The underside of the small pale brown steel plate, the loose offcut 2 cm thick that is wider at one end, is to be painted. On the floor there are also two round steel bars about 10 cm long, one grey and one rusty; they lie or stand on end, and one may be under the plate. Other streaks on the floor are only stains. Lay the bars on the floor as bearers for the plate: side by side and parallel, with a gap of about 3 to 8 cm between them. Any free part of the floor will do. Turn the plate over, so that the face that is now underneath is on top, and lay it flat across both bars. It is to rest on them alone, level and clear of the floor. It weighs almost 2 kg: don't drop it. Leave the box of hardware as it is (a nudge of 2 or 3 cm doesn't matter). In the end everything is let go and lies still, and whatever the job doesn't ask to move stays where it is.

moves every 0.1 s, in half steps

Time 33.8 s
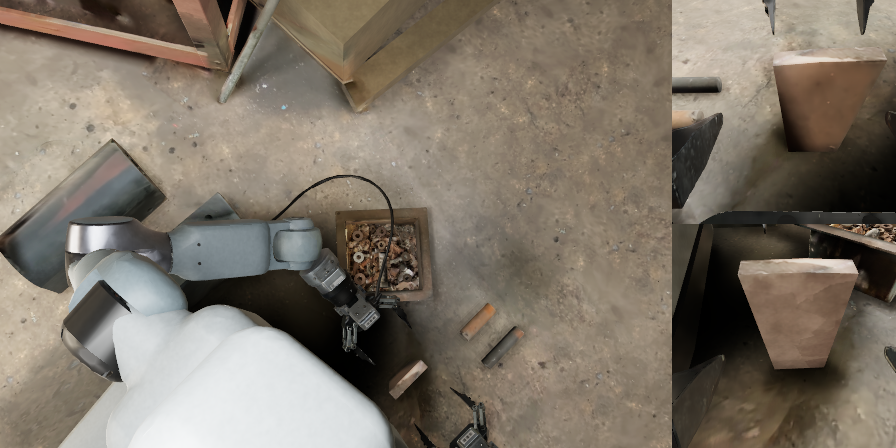C580 R545841216441550563574502568100e567726125 L529833242563540433428497431101e403759279

Re483510496 L511464520
Re482512494 L510472515
L507470515
L510468518
L509474514
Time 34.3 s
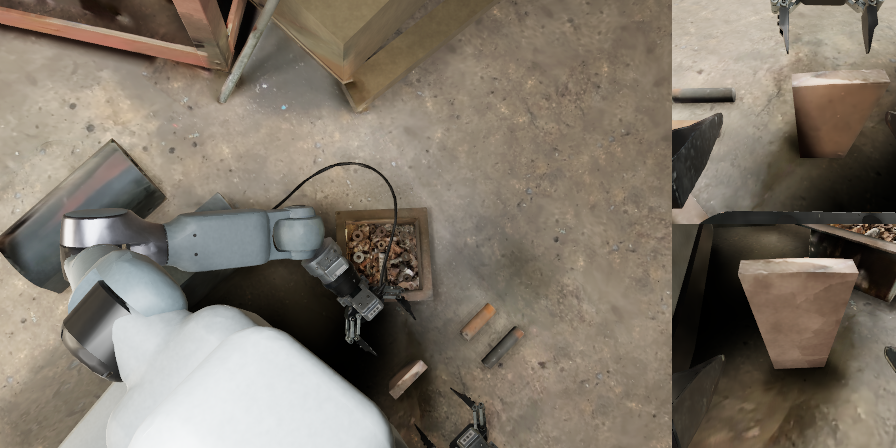C580 R545841216441550563574502567100e565727124 L530826246563540433428498431101e401758282

L507478512
Re483510496 L507480512
Re481512495 L506480511
L505480509
L506482511
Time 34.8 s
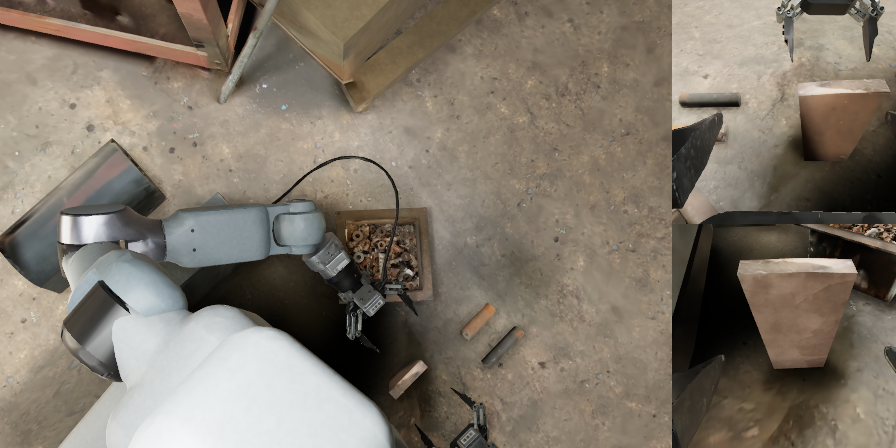C580 R545841216441550563574502567100e563728124 L531822248563540433428498431101e401757283

L506486508
L505492506
L503494503
L503496503
L504496502
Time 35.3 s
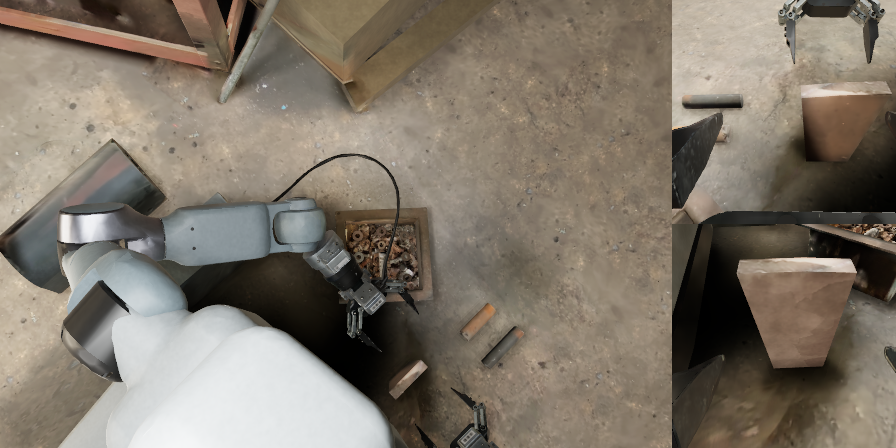C580 R545841216441550563574502567100e563728124 L531821248563540433428498431101e401757284

L504496502
L504496502
L503496500
hold
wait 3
R484520515
